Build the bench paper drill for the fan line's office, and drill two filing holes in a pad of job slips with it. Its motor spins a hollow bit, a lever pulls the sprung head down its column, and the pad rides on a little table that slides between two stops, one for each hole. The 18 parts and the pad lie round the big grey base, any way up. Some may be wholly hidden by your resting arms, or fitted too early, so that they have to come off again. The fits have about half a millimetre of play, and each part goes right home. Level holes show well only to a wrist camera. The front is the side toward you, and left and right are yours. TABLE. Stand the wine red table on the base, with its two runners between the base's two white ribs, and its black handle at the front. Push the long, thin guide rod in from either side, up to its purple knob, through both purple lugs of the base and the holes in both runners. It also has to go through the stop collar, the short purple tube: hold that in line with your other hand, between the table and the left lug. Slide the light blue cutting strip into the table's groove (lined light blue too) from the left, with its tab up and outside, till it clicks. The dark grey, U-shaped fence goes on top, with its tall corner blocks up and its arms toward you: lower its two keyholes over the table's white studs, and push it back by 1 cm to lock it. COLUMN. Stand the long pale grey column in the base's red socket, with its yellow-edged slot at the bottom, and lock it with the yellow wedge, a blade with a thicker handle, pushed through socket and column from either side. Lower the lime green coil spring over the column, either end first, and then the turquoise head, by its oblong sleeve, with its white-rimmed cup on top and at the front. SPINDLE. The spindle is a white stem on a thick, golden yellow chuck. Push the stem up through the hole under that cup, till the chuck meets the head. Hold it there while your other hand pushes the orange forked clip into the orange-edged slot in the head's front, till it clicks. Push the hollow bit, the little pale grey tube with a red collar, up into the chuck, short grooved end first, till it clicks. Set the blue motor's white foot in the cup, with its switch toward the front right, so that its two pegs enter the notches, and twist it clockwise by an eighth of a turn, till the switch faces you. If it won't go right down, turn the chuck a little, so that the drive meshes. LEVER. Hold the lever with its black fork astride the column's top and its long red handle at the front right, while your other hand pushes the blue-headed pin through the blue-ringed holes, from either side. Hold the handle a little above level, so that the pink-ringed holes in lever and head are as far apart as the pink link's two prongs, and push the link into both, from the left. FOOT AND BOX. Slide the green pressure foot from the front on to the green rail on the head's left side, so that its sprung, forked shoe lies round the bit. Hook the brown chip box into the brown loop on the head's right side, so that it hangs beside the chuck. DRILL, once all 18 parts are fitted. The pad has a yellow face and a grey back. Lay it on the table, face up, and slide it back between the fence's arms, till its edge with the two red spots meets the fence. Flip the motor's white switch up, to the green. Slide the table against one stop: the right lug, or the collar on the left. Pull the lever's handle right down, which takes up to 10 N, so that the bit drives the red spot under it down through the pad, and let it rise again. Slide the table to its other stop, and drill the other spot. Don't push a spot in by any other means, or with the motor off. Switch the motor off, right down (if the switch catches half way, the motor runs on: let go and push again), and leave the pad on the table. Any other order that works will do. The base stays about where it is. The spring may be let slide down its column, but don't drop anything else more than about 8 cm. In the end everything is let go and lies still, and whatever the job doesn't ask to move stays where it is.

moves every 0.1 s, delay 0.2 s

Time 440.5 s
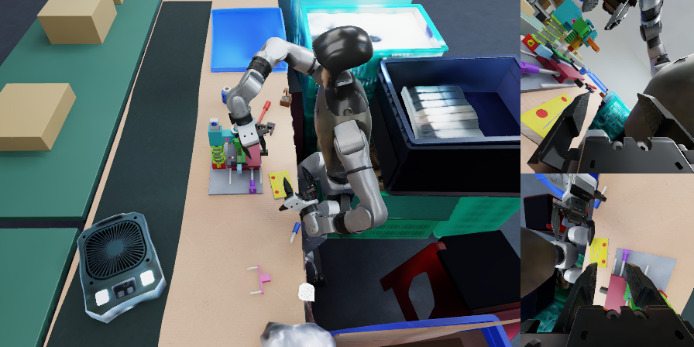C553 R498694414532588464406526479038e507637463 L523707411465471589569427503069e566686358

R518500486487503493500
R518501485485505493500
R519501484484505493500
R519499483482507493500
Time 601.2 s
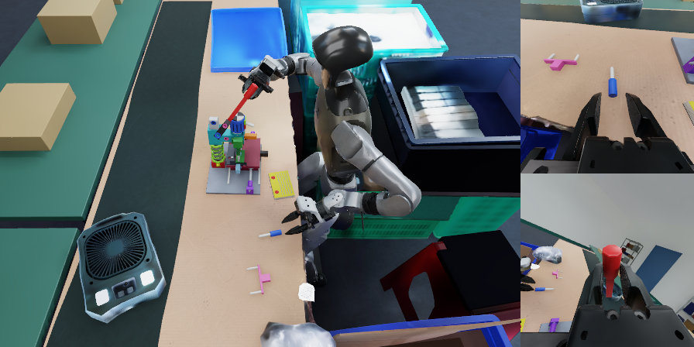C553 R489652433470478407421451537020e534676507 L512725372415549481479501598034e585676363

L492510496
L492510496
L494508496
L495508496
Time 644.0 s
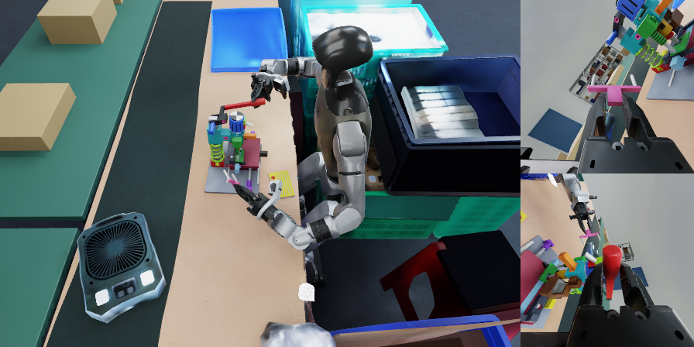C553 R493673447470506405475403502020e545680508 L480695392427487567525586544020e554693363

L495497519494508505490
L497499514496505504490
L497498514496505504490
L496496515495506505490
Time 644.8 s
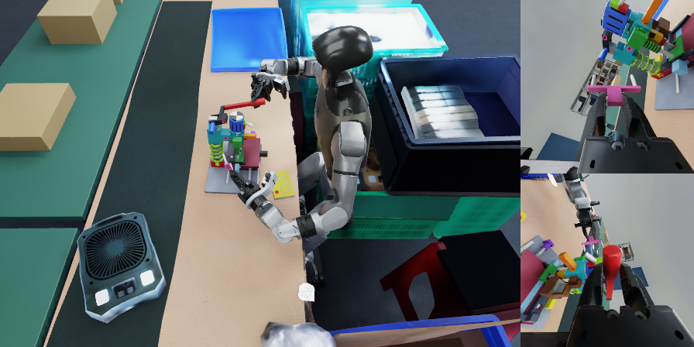C553 R493673447470506405475403502020e545680508 L477692402439489579519594528020e545693364

L497496516496506504490
L495493519494507506490
L494494520494508506490
L496498515496506504490
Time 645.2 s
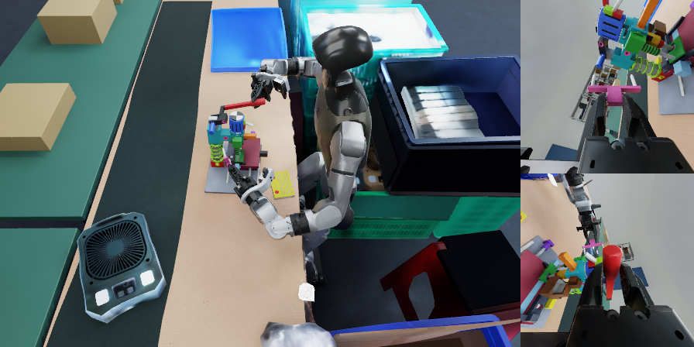C553 R493673447470506405475403502020e545680508 L476690406445491583515597521020e541692365

L497497515496506504490
L497496515496506504490
L496494517496506505490
L496495516496505505490
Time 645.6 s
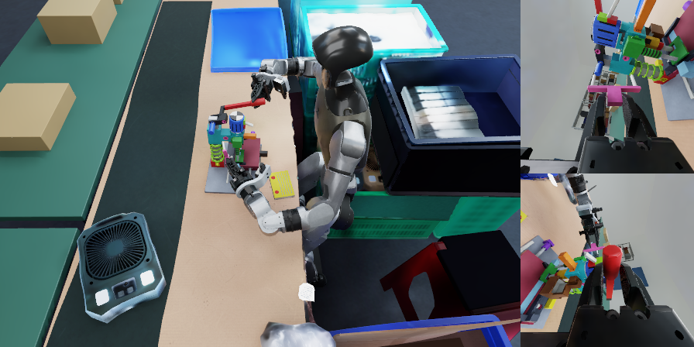C553 R493673447470506405475403502020e545680508 L474689410451493587512598514020e536691366

L496495515496505504490
L496495513497505504490
L498497510498504503490
L499497510498503502490
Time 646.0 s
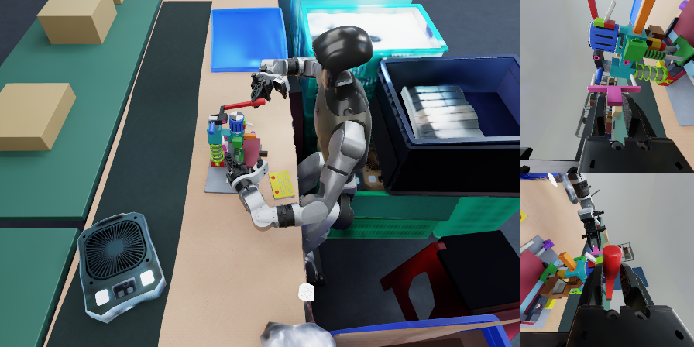C553 R493673447470506405475403502020e545680508 L473688414456496589508599508020e532690367

L498495511498503503490
L497493512499504503490
L497493512499504503490
L498496510499503502490
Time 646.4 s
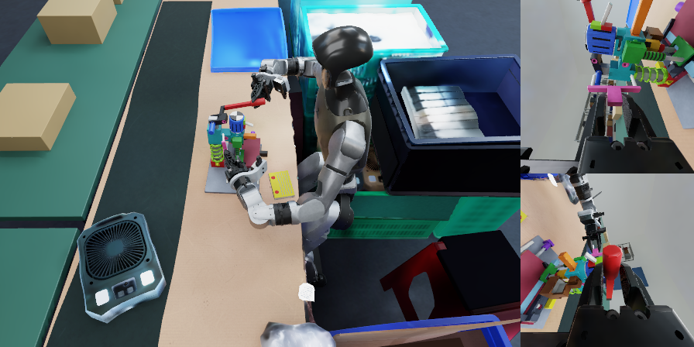C553 R493673447470506405475403502020e545680508 L473688416458497591506600506020e531690368

L499496510499503503490
L498495510498503503490
L498494510498503503490
L498494510499503503490
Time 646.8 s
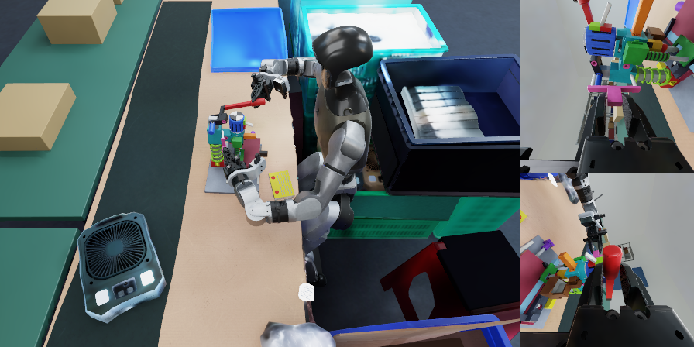C553 R493673447470506405475403502020e545680508 L472688418460498592504600504020e529689369

L498496510499503503490
L498495511499503503490
L498495510498503502490
L498494511499503502490
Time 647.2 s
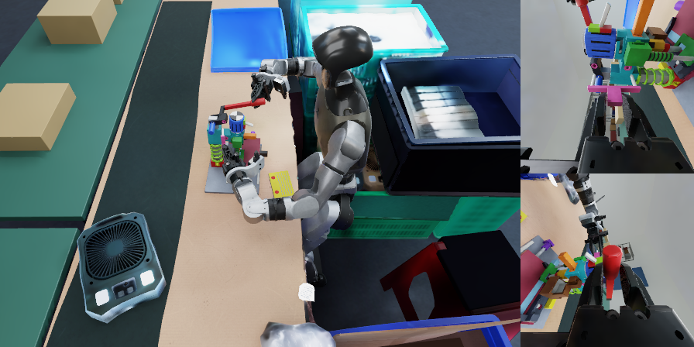C553 R493673447470506405475403502020e545680508 L472687420462499592502600502020e527688370

L498494510499503503490
L498495508499503502490
L499496506
L500496506
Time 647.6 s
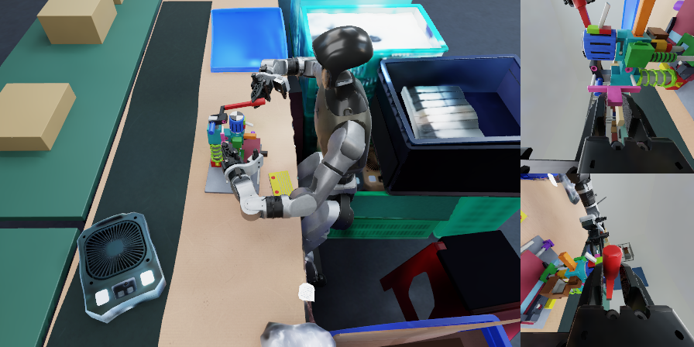C553 R493673447470506405475403502020e545680508 L471687421464501593501600499020e526688370

L500495505
L500495505
L500495504
L500496503
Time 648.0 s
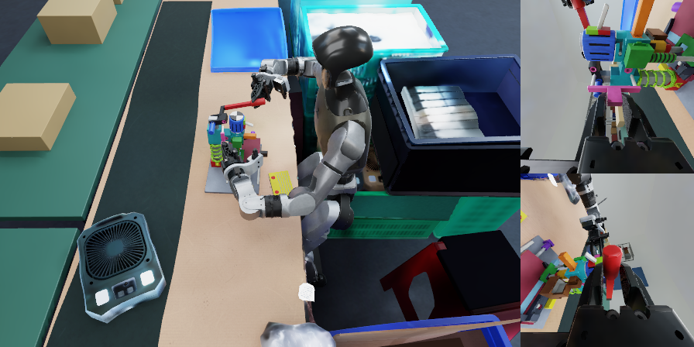C553 R493673447470506405475403502020e545680508 L471687422465501594501600499020e525687371

L500497502
L500498501
hold
hold
